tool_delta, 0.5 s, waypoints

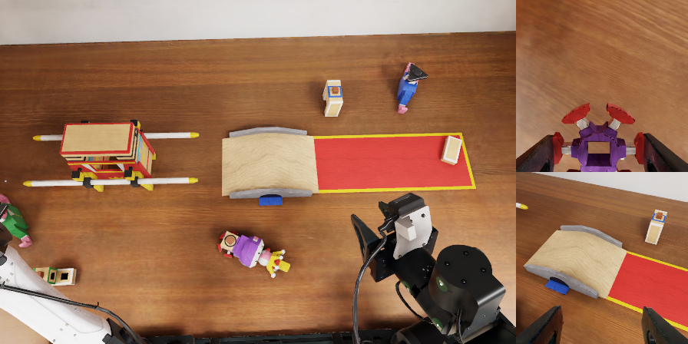R 184 578 151, -37 43 82, 91 0 42, 51. L -620 690 324, -21 93 31, 89 5 46, 55. Camera 793, 0 93 36, 100 0 0

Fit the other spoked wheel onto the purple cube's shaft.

R500500500500500500501 L527608383494515537459
